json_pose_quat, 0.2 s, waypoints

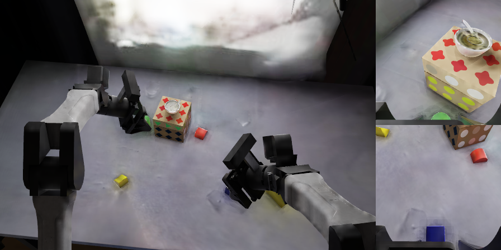R 373 -79 29, 29 59 -76, 90 -44 -1, 59. L 548 221 15, 36 -76 -54, -89 -45 3, 53. Camera -4 2 834, 57 9 -82, 17 -99 1
{"right": {"position": [0.373, -0.079, 0.029], "rotation": [0.185, -0.798, -0.494, -0.293], "gripper": 0.059}, "left": {"position": [0.548, 0.221, 0.015], "rotation": [0.262, 0.750, -0.456, 0.401], "gripper": 0.053}}

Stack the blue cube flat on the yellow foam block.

{"right": {"position": [0.372, -0.069, 0.023], "rotation": [0.189, -0.797, -0.494, -0.292]}, "left": {"position": [0.557, 0.230, 0.064], "rotation": [0.234, 0.732, -0.471, 0.432]}}
